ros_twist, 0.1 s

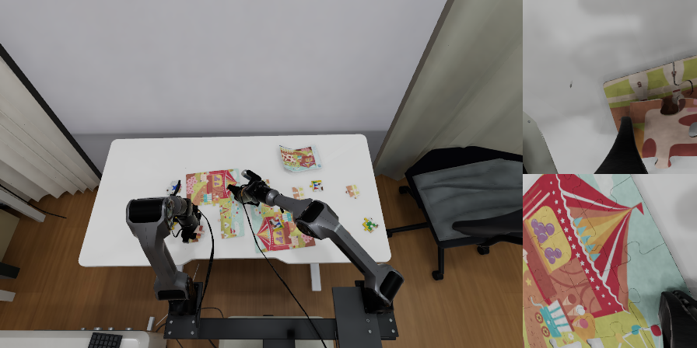R 394 152 15, 31 37 -87, -35 -81 -47, 0. L 246 317 32, -2 0 -100, 99 -14 -2, 51. Camera -142 33 1144, 50 2 -87, -1 -100 -2

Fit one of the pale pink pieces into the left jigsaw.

right_twist: {linear: {x: 0.000, y: 0.000, z: 0.000}, angular: {x: 0.00, y: 0.00, z: 0.00}}
right_gripper: {position: 0.000}
left_twist: {linear: {x: -0.005, y: -0.020, z: -0.006}, angular: {x: 0.00, y: 0.02, z: 0.31}}
left_gripper: {position: 0.049}
